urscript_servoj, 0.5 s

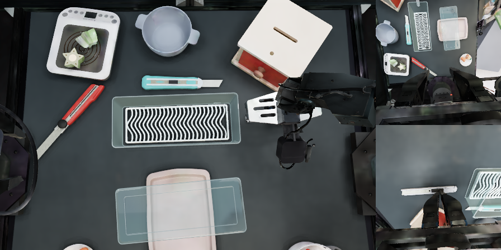R joints -25 5 40 -3 43 -117, 136 -189 21, 1 2 -100, -9 100 2, 0. L joints 4 -41 29 1 80 4, 21 249 282, 0 -41 -91, -100 -2 1, 54. Camera -1 -1 697, 16 1 -99, 0 -100 -1
servoj([-0.4310, 0.0857, 0.6982, -0.0547, 0.7571, -2.0443]) # right
rq_move(255) # right
servoj([0.0615, -0.7191, 0.5093, 0.0211, 1.3954, 0.0711]) # left
rq_move(0) # left

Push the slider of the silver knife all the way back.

servoj([-0.4073, 0.1238, 0.6714, -0.0524, 0.7642, -2.0221]) # right
